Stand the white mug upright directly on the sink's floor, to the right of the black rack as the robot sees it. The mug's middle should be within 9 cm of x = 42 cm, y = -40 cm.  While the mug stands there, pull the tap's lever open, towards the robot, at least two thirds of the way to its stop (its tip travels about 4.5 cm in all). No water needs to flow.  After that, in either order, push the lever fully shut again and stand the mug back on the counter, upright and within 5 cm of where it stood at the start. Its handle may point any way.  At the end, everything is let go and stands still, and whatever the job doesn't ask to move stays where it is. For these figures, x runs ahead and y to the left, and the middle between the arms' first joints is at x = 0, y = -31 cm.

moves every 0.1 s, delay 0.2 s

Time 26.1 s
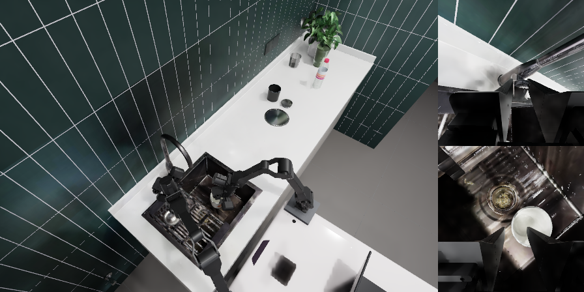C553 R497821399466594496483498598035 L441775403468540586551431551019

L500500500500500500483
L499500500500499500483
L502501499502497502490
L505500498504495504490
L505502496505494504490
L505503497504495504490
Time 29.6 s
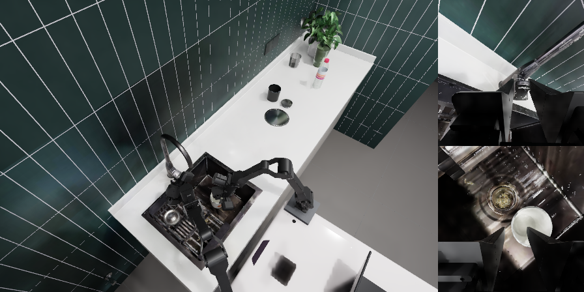C553 R497821399466594496483498598035 L445777402444519580551432552018

L496498502497505496490
L496498502497505496490
L495498502497504497490
L495498502497504497490
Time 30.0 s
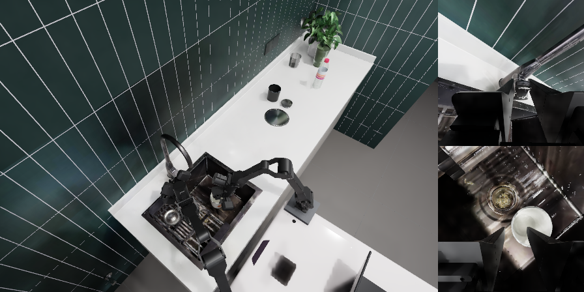C553 R497821399466594496483498598035 L444776402452527583551432552018

L496498503498504497490
L497498502498503497490
L497499502498503497490
L497499502497504497490
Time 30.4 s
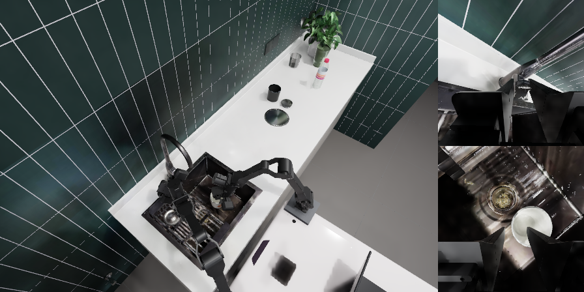C553 R497821399466594496483498598035 L443775402458533585551431552018

L496499502497504497490
L497499503497504496490
L497499502498502497490
L498499502499503497490
